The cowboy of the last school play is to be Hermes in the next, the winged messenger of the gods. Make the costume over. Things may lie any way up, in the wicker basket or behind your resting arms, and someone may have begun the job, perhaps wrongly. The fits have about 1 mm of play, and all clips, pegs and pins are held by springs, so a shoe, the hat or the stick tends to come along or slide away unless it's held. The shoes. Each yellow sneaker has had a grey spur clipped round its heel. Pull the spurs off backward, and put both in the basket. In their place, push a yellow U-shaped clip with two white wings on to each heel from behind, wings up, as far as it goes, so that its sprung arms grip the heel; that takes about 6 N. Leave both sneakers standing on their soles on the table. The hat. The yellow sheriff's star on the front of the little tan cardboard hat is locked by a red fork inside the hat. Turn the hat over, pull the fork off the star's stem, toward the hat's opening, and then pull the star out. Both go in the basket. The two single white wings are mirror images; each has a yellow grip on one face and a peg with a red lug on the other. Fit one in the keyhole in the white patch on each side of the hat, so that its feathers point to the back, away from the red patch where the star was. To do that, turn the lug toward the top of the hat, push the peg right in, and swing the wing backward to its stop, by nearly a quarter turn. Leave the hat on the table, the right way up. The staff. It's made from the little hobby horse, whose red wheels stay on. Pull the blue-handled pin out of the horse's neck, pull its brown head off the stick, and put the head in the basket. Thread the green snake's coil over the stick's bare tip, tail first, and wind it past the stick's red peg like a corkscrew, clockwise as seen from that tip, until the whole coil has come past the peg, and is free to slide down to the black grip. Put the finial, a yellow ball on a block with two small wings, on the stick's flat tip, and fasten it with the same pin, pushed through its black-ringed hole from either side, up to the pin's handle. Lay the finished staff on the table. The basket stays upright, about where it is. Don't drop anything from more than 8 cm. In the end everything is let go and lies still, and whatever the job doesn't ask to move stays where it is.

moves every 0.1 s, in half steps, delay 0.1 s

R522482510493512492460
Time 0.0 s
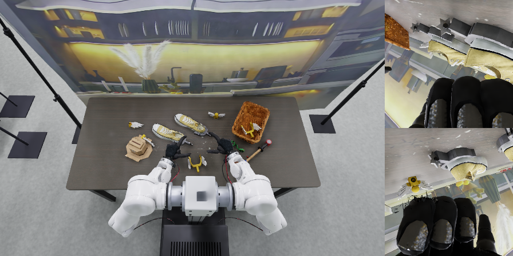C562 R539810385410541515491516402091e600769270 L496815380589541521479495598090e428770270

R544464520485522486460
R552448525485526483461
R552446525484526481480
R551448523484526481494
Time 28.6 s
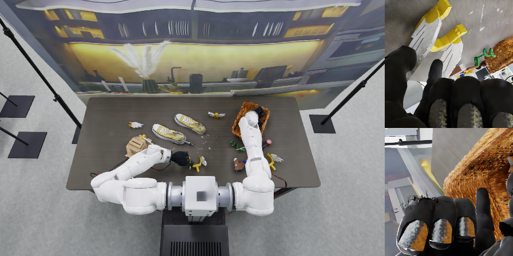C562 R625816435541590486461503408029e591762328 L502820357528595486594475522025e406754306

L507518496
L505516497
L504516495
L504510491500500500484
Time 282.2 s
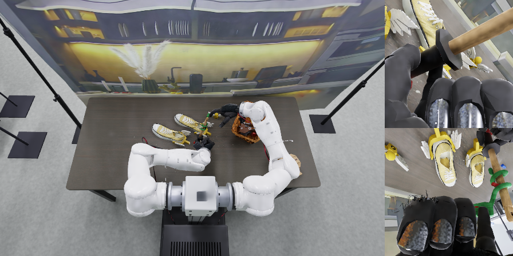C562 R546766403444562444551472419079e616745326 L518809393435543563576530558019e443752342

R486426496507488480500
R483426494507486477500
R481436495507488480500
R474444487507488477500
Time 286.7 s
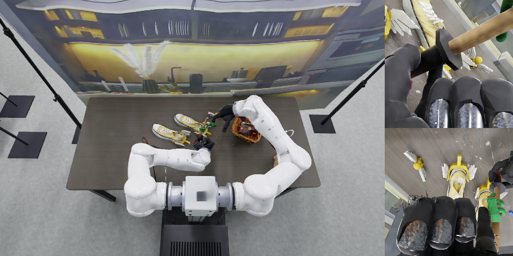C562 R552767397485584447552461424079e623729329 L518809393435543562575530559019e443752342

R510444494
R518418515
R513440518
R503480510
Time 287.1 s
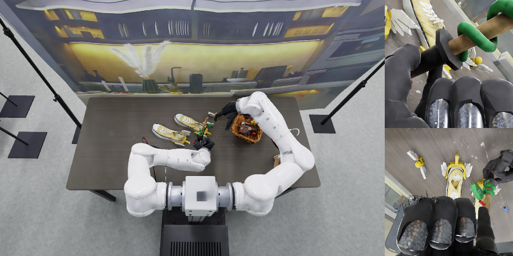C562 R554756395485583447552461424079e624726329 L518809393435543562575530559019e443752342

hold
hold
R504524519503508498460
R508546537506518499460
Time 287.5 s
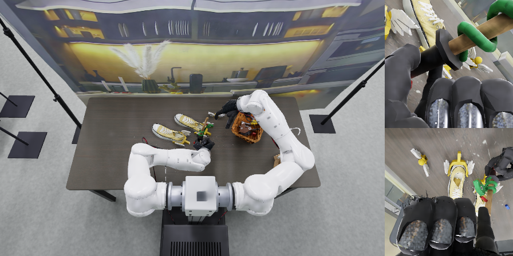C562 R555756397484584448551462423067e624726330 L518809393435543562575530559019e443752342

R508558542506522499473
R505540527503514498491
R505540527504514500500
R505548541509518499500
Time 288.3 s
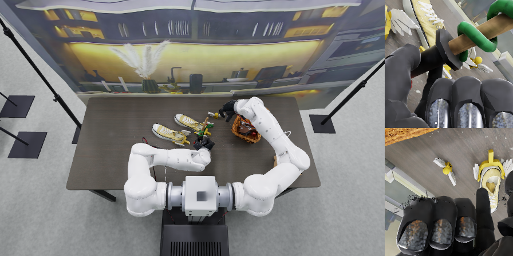C562 R558773412475589462529470409027e622732329 L518809393435543562575530559019e443752342

R507560544508522498500
R504542526504514500500
R504542526504514500500
R508548542508520498500
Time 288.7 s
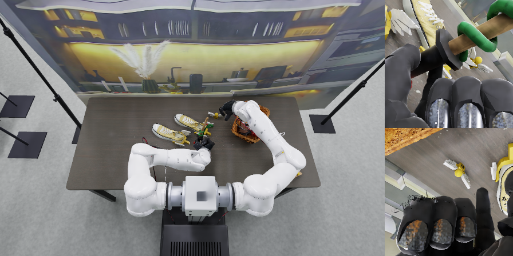C562 R559782420472591471517475405027e619735330 L518809393435543562575530559019e443752342

R508560542506522499500
R505542527504514500500
R505542527503514498500
R507548540508518498500
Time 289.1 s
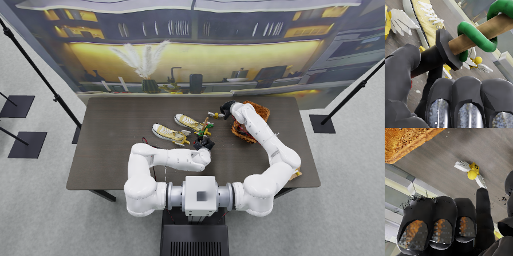C562 R560791428470593479504480402027e615739332 L518809393435543562575530559019e443752342

R507560544508520498500
R507544528503514498500e474526506
R506542526503514498500e469526507
R507548540509520499500
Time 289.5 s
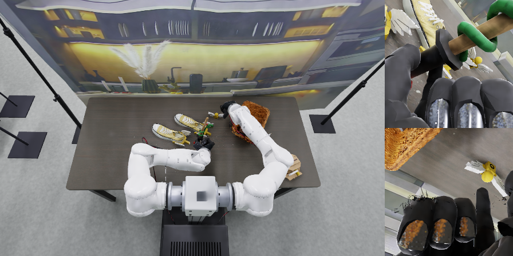C562 R561800435469594488492485402027e609744334 L518809393435543562575530559019e443752342

R508556542509522499500
R507542528503516498500
R506534522503512498500
R506528526506512499500
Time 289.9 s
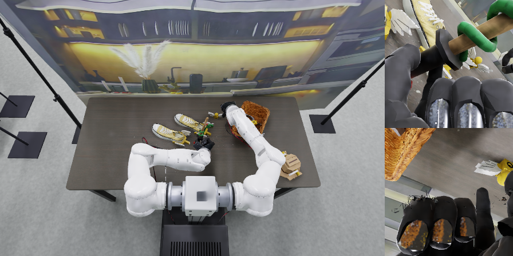C562 R563809442469595496480490403027e602748336 L518809393435543562575530559019e443752342

R504528523503510498500
R504526519503508498500
R505518516503506498500
R505514513502506499500
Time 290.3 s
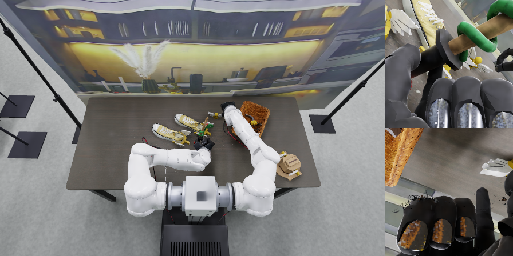C562 R563814447470595501473493404027e597750338 L518809393435543562575530559019e443752342

R504510511502506499500
R503508512
R503508512504504500500
R503508512504506500500
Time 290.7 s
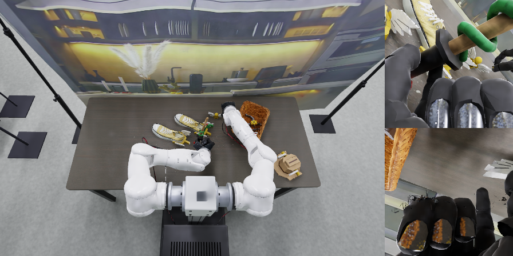C562 R564817449470595503470494405027e594750340 L518809393435543562575530559019e443752342

R501508506
R501504502
hold
hold
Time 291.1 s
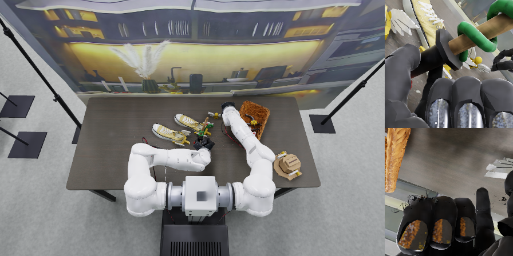C562 R564818450470595505468495405027e592751340 L518809393435543562575530559019e443752342

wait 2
R497518502
R490534503
R490534499
R493530500
R494526501
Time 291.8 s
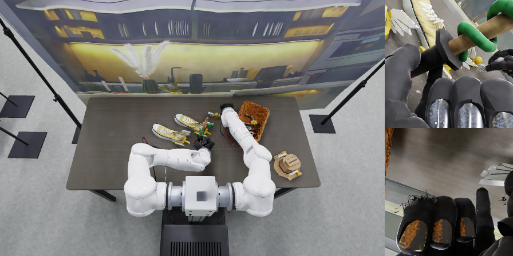C562 R562823450470595506467495406027e588752341 L518809393435543562575530559019e443752342

R493522500
R496516500
R498508501
R497508502
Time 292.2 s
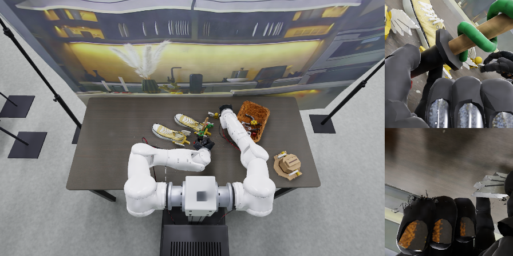C562 R561827450470595505467495406027e585752342 L518809393435543562575530559019e443752342

R495510503
R496508500
R494500501499500498490
R489496504499500498490
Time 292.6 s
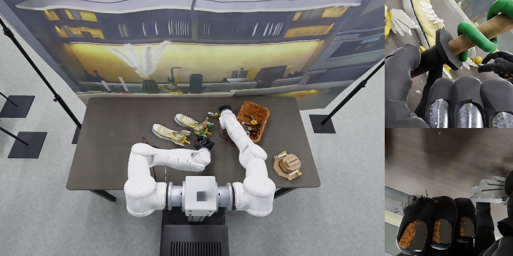C562 R561829450470595505467495406025e583752342 L518809393435543562575530559019e443752342

R490496503500498500480
R497498502500498500485
R503500501500500500495
R500500500500500500495
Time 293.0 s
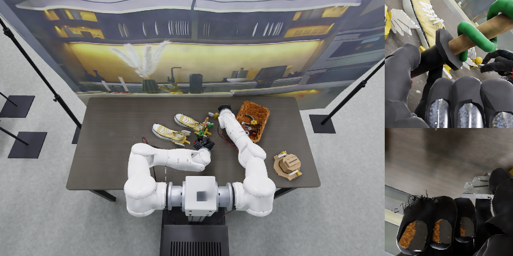C562 R559828451470595505468495405008e583752343 L518809393435543562575530559019e443752342

R500500500500500500495
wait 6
R500470500
R499440498498500501495
R497446502
R494444497497494502495
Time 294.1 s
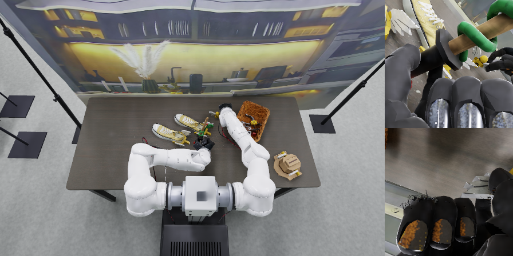C562 R560822451470595504468494406008e587751342 L518809393435543562575530559019e443752342

R495436487490490503495
R496426489491488505495
R492426486490486506495
R493426483488486507495
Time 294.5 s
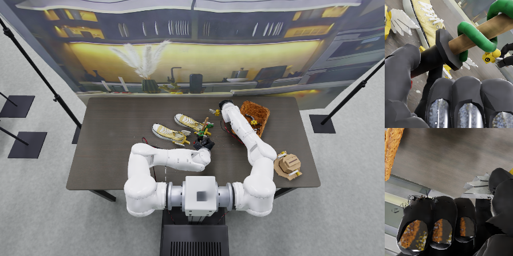C562 R559810447468595495474486404008e594747342 L518809393435543562575530559019e443752342

R494424485488486507495
R493410481483484507495 L530474508493502495490
R495396475482480508495 L563448516482504490490
R496398481486482508495 L580454525481504483490
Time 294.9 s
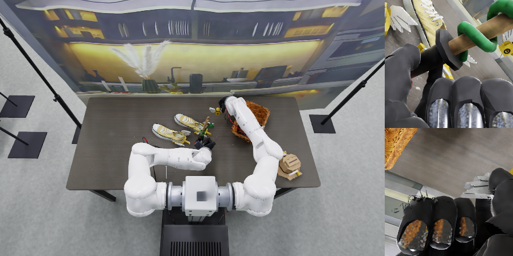C562 R557795442464591479487472405008e599741343 L521807393436547561576532556019e445751343

R498414485488486507495 L575484525482502485490
R495426484487486505495 L567508523481502488490
R499454494495492503495 L541502515489500493490
R499452494493492504495 L529520513493500495490
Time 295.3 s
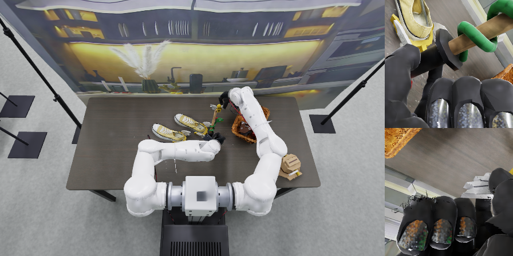C562 R556779438463587466498463407008e601734346 L536804397443561555581531550019e453749346

R496442481487488505495 L535544512490500494490
R497428488490488506495 L539550512489500493490
R499454494493492504495 L525532506493500495490
R499464494495494503495e489492509 L506512503
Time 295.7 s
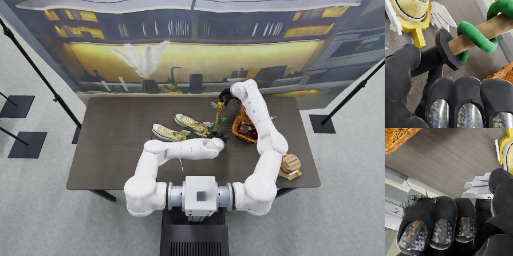C562 R556769435463582457507456410008e601730348 L543811399446567551582531548019e459750346

R497466490493494504495e489492509
R496464493495494503495
R500472496495496503495
R498476497497496502495
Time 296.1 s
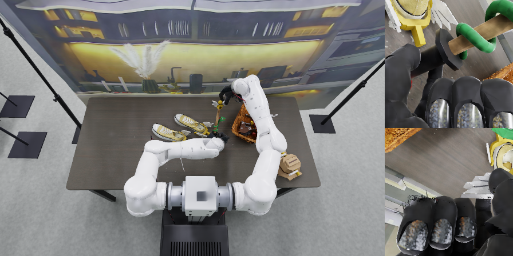C562 R555763433464579451511452413008e599728350 L543812400446567550582531548019e460750346

R500482496497496502495
R498482497
R498484497498498501495
R498482497497496502495
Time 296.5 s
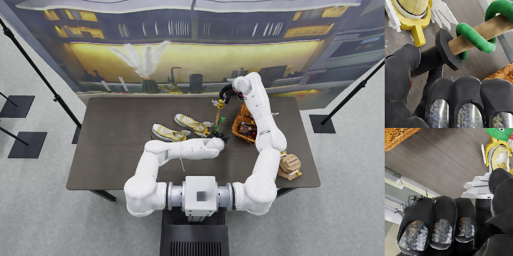C562 R555760432464578449514450414008e598726351 L543812400446567550582531548019e460750346

R498484497
R500490500e505484501
R500496500e505488501
R505498501
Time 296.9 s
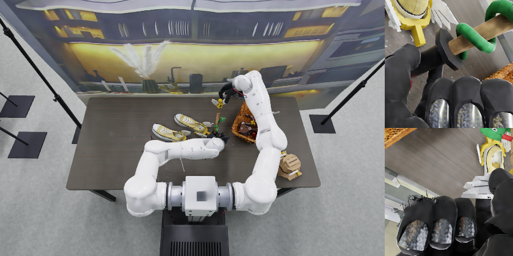C562 R554757432464577447516449415008e598724351 L543812400446567550582531547019e460750346

hold
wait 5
R500504496
R499508494
R498514492
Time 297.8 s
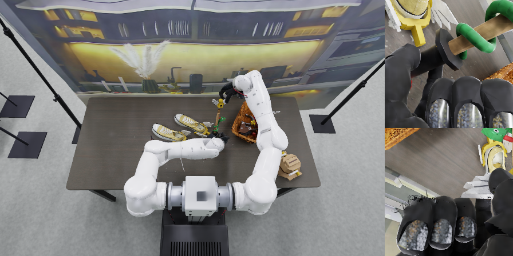C562 R555757431464577447515449415008e599723351 L543812400446567550582531547019e460750346

R496514493500498500495
R496514493
R496514493
R499512494
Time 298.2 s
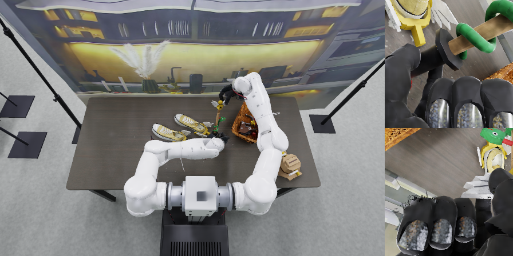C562 R554760430464577447516449415008e600725350 L543812400446567550582531547019e460750346

R499512494e513496495
R497512495e513496495
R500510496
R497510495
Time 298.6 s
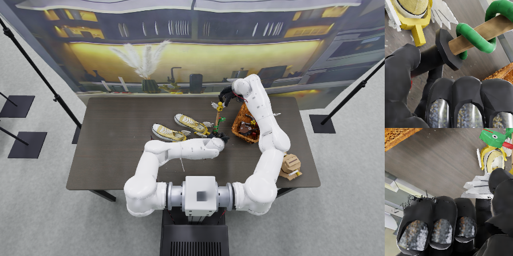C562 R554762429464577447516449415008e602725349 L543812400446567550582531547019e460750346

R498514492
R498512492
R497512495
R497512495
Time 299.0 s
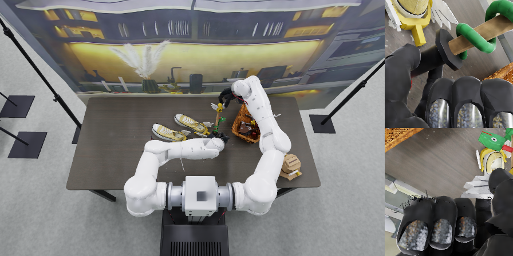C562 R554763428465577447516449415008e603726348 L543812400446567550582531547019e460750346

R499512494
R499512494
R496514493
R497512495
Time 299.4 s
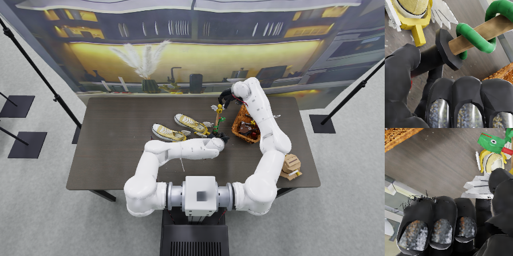C562 R554765427464577447516449415008e604727348 L543812400446567550582531547019e460750346

R498506497
R499504498
R499504498
R499504498
R499504498
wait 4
R499502498498500501525
R499500498498500501525
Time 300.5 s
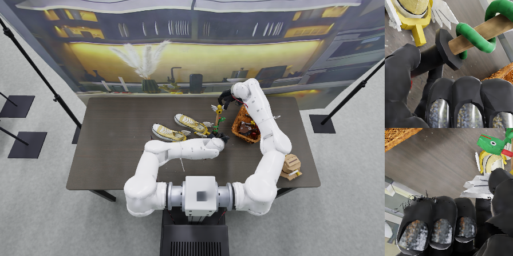C562 R554766427464577447516449415010e604728347 L543812399446567550582531547019e460750346

R500500500500500500515
R499496503
R499496503
hold
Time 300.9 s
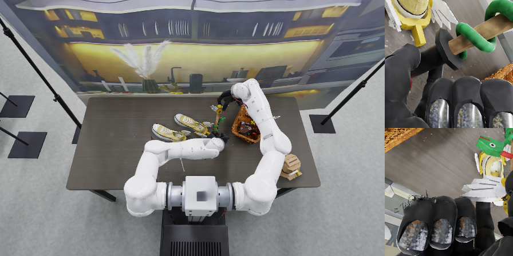C562 R554767426464577447516449416027e604728347 L543812400446567550582531547019e460750346

hold
R506498499
R511500496
R520480514
R524456530
R514462524
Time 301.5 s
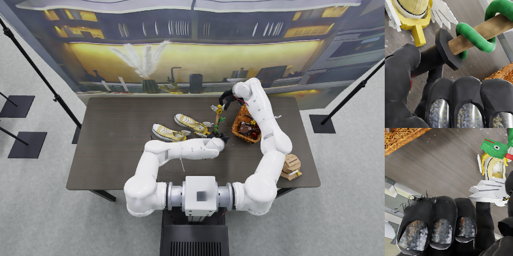C562 R557765428465577446516449416027e604727347 L543812400446567550582531547019e460750346

R503484510 L481478499499494494490
L462454499497488490490
L453442500496484486490
L471458498498490489490
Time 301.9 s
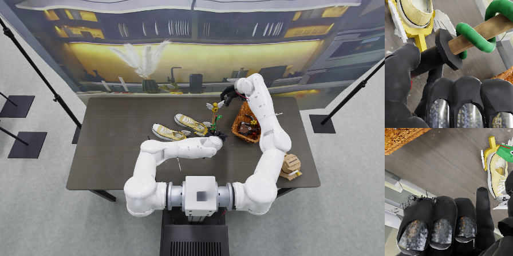C562 R558761430464577447516449415027e602724349 L538807400446570546581528552019e455750346

L467464496496490489490
L454462492494484485490
L442452497495480484490
L467472496497490490490
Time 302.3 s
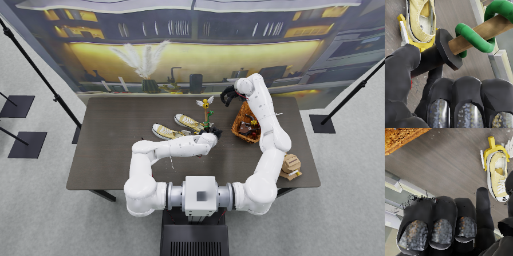C562 R558761430464577447516449415027e602724349 L530798399448576539577522560019e445749345

L463482496497488488490
Re506490499 L445484493494482482490
Re506490499 L441484495495480484490
R505500501 L443486494494480482490
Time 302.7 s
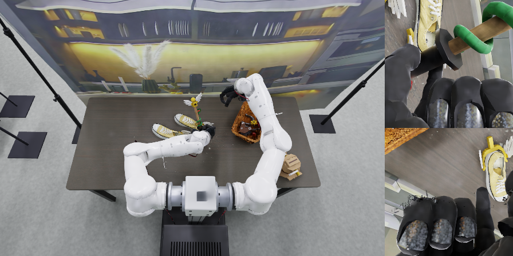C562 R557761430464577447517449416027e603723349 L520793399452582532572516568019e436750342

L437490491492480479490
L441492495494482485490
L443494494495482484490
L436494494495478480490e448506454
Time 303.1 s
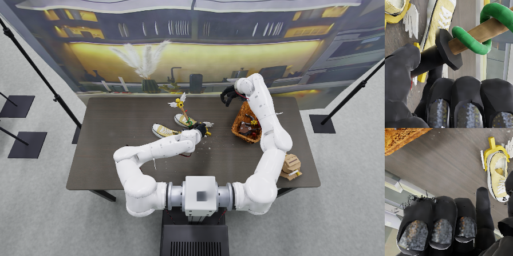C562 R558761430464577447516449415027e603723349 L509791398459588522563510577019e425750336

L441498495494480485490e455506459
L445500493493482483490
L437500491492478479490
L440500496495480484490
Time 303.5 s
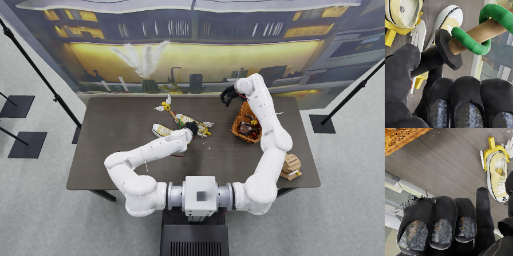C562 R558761430464577447516449416027e603723349 L497790397468594513552506585019e416750328

L443500494495482484490
L438502493493480481490
L441504495496482486490
L443504494495482484490
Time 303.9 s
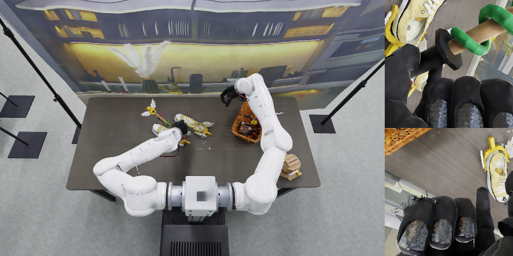C562 R558761430464577447516449416027e603723349 L484790397478597506540503592019e407747320

L437504491492478479490
L440504496495480484490
L442504497496482486490
L438506493493478481490
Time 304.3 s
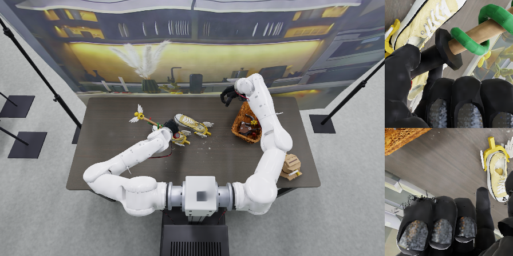C562 R558761430464577447516449416027e603723349 L472790396490600501527502596019e400742312

L440506496494480485490
L441508495496482486490
Re504490500 L434510495496478481490
Re504490500 L437510495494480485490
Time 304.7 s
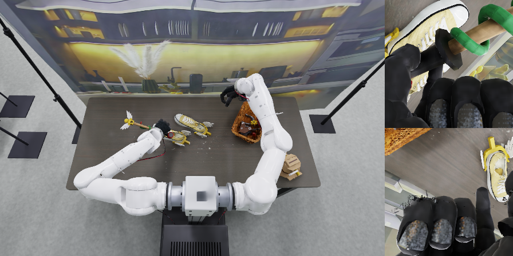C562 R557761430464577447516449416027e603723349 L461791395504600497513503599019e394736305

L440512496494482485490
L434514495494478482490
L435514496495480487490
L439518494495482487490
